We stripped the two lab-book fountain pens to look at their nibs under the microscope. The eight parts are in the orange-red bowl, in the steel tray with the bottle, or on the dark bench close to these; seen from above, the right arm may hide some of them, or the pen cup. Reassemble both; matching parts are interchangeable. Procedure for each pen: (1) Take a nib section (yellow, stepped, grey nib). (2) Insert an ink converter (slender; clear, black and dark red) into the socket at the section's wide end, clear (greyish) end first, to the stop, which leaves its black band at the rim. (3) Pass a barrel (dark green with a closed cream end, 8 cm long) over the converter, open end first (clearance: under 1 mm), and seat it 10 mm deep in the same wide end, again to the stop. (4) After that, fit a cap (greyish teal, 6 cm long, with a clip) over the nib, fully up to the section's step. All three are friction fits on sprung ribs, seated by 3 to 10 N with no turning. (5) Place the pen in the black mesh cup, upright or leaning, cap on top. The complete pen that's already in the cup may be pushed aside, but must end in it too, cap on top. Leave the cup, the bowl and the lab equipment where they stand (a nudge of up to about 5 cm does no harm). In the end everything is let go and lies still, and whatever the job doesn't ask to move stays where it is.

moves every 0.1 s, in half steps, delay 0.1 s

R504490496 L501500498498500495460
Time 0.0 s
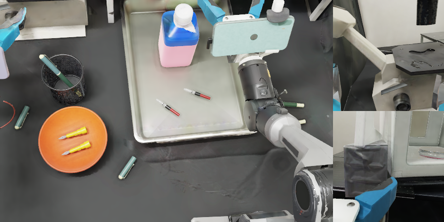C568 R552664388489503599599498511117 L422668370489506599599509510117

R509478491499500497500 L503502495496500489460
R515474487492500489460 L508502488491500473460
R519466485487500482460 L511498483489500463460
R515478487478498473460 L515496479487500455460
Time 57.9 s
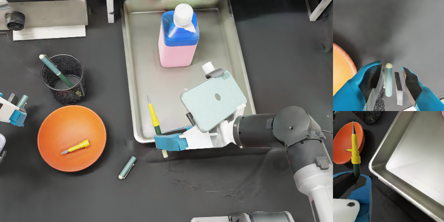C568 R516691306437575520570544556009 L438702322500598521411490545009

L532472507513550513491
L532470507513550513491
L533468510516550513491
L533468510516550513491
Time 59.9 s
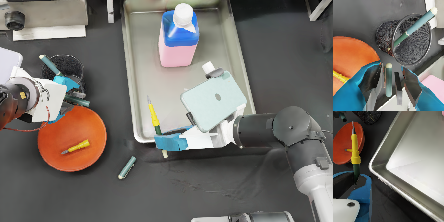C568 R516691306437575520570544556009 L469691328514588545528453584009

L555452521525546508491
L555454521525546508491
L556454521525546508491
L559454521527546509491
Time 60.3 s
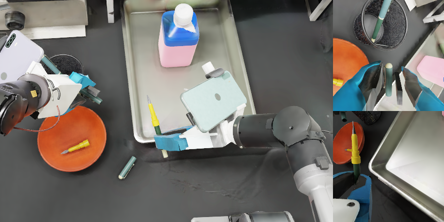C568 R516691306437575520570544556009 L477687331521584549551448569009

L561452521527544509491
L560450523527544509491
L560448523530544508491
L562446524530544508491
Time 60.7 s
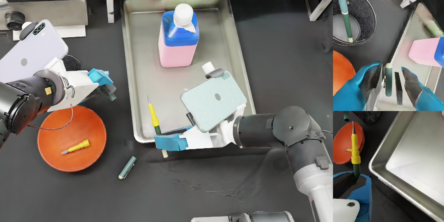C568 R516691306437575520570544556009 L486683334528580553569445547009

L564444525532542507491
L562444524530540506491
L545452518525528504491
L539454515521524502491
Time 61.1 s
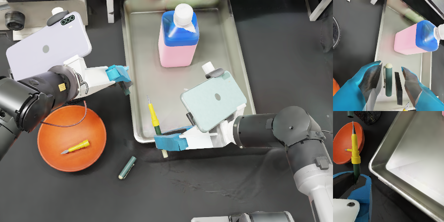C568 R516691306437575520570544556009 L495678337537574556580444522009

L536456513520520501491
L536458513519520503491
L530460511517516502491
L525466504514512498491
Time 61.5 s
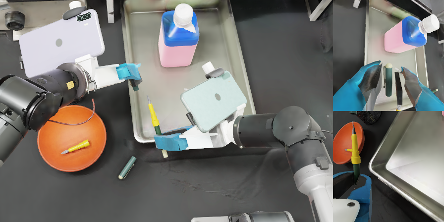C568 R516691306437575520570544556009 L501675339541571557583445509009

L521472499513510497491
L521476495510508498491
L517480493510506498491
L513482491508504497491
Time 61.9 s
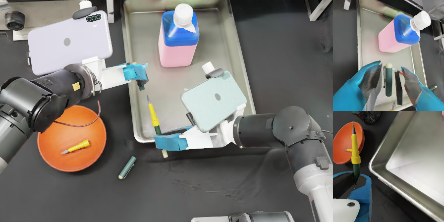C568 R516691306437575520570544556009 L504675339544569557584446502009

L507484490508502497491
L502480492506500496491
L499474497506500496491
L497472501506498496491
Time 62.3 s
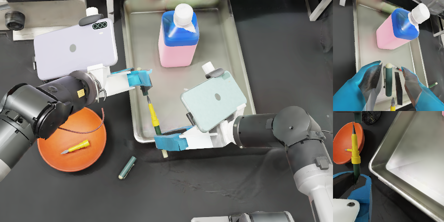C568 R516691306437575520570544556009 L506676337544569557584446500009

L499472502506498496491
L499472502506498496491
L497472501506500496491
L499476502
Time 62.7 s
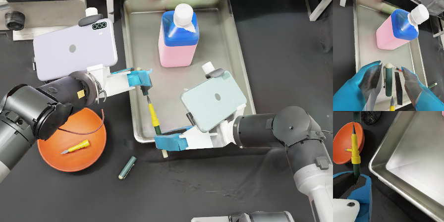C568 R516691306437575520570544556009 L506675337544569558584446500009

L499484502
L499494502
hold
hold
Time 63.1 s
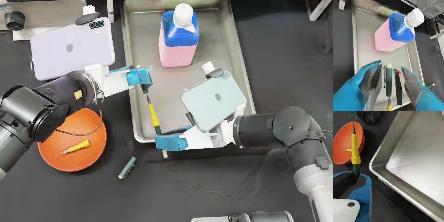C568 R516691306437575520570544556009 L506673337545567559583445499009

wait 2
L501500498
L504502496
L504504491
L505508489
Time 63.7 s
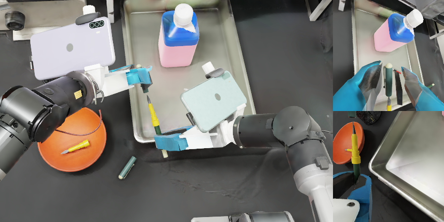C568 R516691306437575520570544556009 L506673337545567559583445499009

L507512486
L507514486
L504510488
L504508493
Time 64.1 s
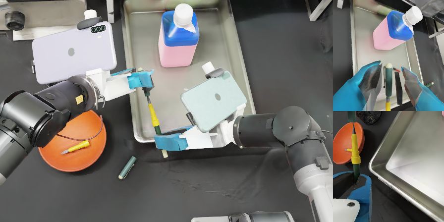C568 R516691306437575520570544556009 L507673335546567559583444499009

L502506496
L502506496
L500506496
L500506496
L501504498
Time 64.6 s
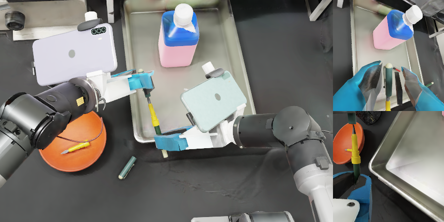C568 R516691306437575520570544556009 L507674335546567559583444499009

hold
hold
hold
L500504500
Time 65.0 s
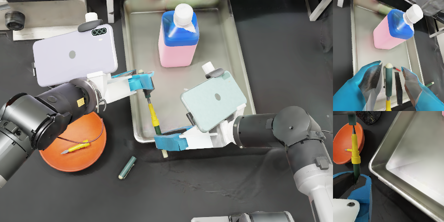C568 R516691306437575520570544556009 L507674334545567559583445499009

L501506498
L503508495
L504508491
L505508489
L504506488
L504506488
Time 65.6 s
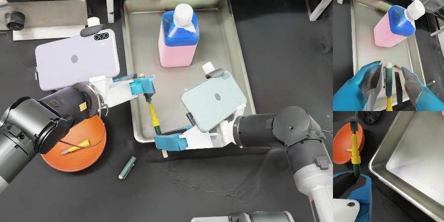C568 R516691306437575520570544556009 L507676333545567559583445499009

L505506489
L510512480
L512518472
L513524464
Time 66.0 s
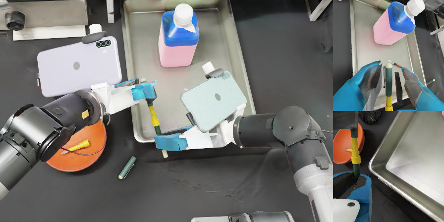C568 R516691306437575520570544556009 L509677330545567559583445499009

L514524462
L514522467
L515524465
R497498505 L516526463
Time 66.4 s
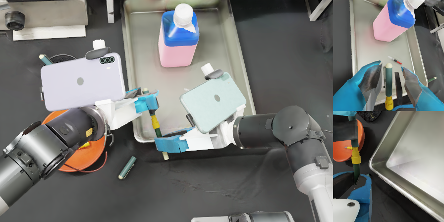C568 R517692305437576518570544557009 L510679327544565561584445498009

R496496507 L516524468494502499491
R497494510 L516522472492502498491
R496492512 L517518475492502498491
R496492512 L517518475492502498491
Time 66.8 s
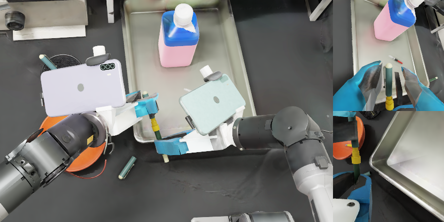C568 R517693304438576517569544557009 L510680326544565562584446498009

R496494512 L517518475492502498491
R499494511 L513514482492502498491
R498494508 L506508492492502498491
R499496506 L501502503494502499491
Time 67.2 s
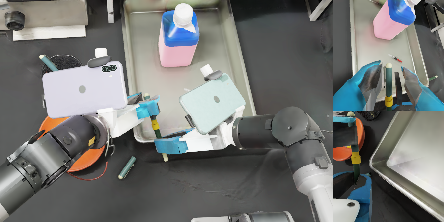C568 R517692305437576518570544557009 L510680325544565562584446498009

R499496506 L500498509
R500496504 L501498507
hold
L500504500
